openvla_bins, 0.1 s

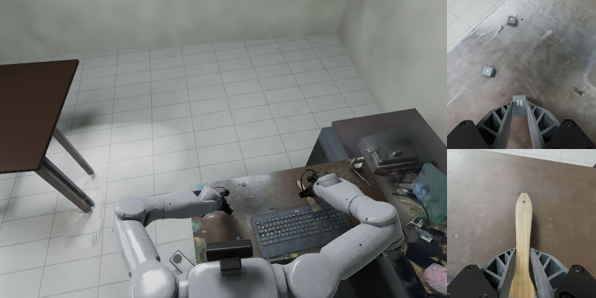R 414 219 1318, -8 26 96, 94 -29 16, 16. L 7 279 1294, 30 26 92, 75 52 -40, 16. Camera 1266, -3 -57 -82

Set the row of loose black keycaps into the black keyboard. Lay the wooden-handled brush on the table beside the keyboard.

135 118 134 133 146 152 0 145 138 116 128 137 142 0
